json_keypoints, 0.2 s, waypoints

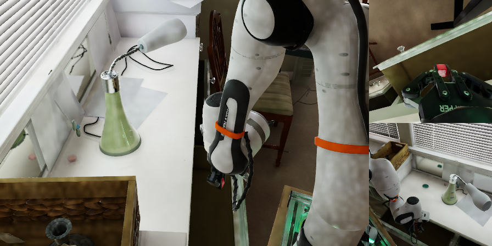R 309 -205 -53, -5 -10 -99, 10 99 -11, 26. Camera 117 539 785, 31 -72 -62, -92 -39 0
{"arm": {"points": [314.7, -192.8, 66.7, 306.6, -228.0, -50.0, 311.1, -182.4, -55.0]}}

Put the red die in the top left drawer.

{"arm": {"points": [319.9, -196.9, 21.5, 313.9, -220.2, -96.5, 316.0, -200.1, -98.8]}}
